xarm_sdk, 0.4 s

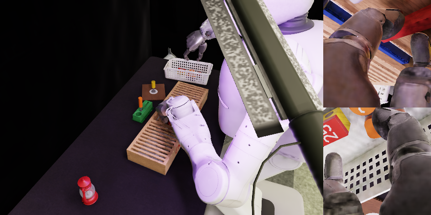R 407 -431 114, 6 -23 -97, -97 -26 1, 43, tips -52 -68 201, -49 -121 201, -26 -77 96, -5 -81 91, 14 -87 80. L 348 8 60, -7 -37 -93, 99 -16 -1, 15, tips -40 83 193, -39 104 192, -22 72 103, -2 75 100, 16 82 88. Camera 82 756 804, 30 -69 -66, -91 -40 1
right.set_servo_cartesian([407.1, -431.2, 114.2, 179.6, -13.8, -74.9])
right.set_gripper_position(392)
right.move_thumb(-51.9, -67.9, 201.1)
right.move_index(-48.9, -120.9, 201.0)
right.move_middle(-25.6, -77.0, 96.2)
right.move_ring(-5.2, -81.2, 91.4)
right.move_little(14.0, -86.7, 80.5)
left.set_servo_cartesian([347.8, 7.9, 60.0, -179.3, 21.9, 80.9])
left.set_gripper_position(134)
left.move_thumb(-39.8, 83.5, 193.2)
left.move_index(-38.6, 104.3, 191.6)
left.move_middle(-21.9, 71.9, 103.0)
left.move_ring(-2.0, 75.2, 100.1)
left.move_little(16.2, 82.2, 87.7)

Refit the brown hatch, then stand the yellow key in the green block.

right.set_gripper_position(418)
right.move_thumb(-51.8, -68.2, 201.0)
right.move_index(-48.7, -120.3, 200.9)
left.set_servo_cartesian([349.5, 7.8, 92.3, -179.7, 21.9, 80.9])
left.set_gripper_position(155)
left.move_thumb(-39.7, 83.8, 193.0)
left.move_little(16.1, 82.4, 87.6)
